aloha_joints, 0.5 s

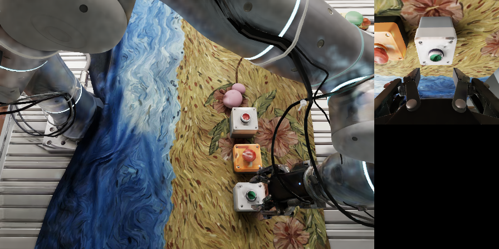R joints -16 -45 6 75 -9 2 -9, 523 -261 123, -48 -1 -88, 0 -100 1, 54. Camera 366 -352 842, -2 37 -93, 100 1 -2
[-0.283, -0.787, 0.102, 1.309, -0.161, 0.029, -0.165, 0.57]

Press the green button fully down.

[-0.282, -0.798, 0.102, 1.315, -0.163, 0.038, -0.164, 0.00]
